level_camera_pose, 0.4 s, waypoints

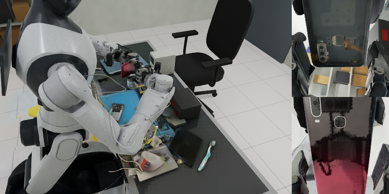R -79 656 983, -63 9 77, -11 97 -20, 90. L -60 666 1029, 63 -10 -77, -11 97 -21, 76. Camera 909, 0 66 75, 100 0 0
R480664496437509577489597480090 L485667507563490423489597479076

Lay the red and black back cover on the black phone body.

R480664496437509577489597480066 L485667507563491423489597479066
